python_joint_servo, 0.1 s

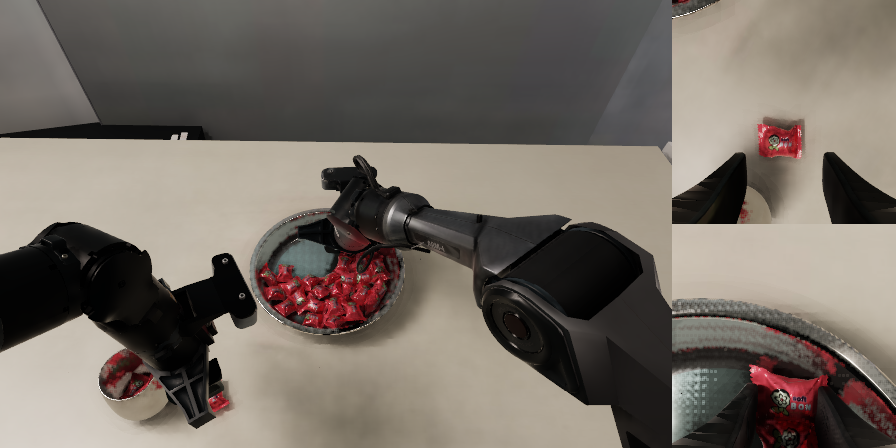R joints 37 133 -95 -26 36 54, 465 -31 16, 49 1 -87, 2 -100 0, 32. L joints -25 83 -48 -8 53 34, 211 140 93, 8 -15 -99, -88 -48 0, 44. Camera 2 -6 581, 66 0 -75, 1 -100 1
right.servo_j([0.646, 2.314, -1.652, -0.460, 0.625, 0.946])
right.gripper.move(0.032)
left.servo_j([-0.430, 1.446, -0.839, -0.142, 0.920, 0.599])
left.gripper.move(0.044)

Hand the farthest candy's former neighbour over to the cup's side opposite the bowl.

right.servo_j([0.637, 2.316, -1.647, -0.462, 0.608, 0.947])
right.gripper.move(0.031)
left.servo_j([-0.422, 1.424, -0.856, -0.152, 0.943, 0.603])
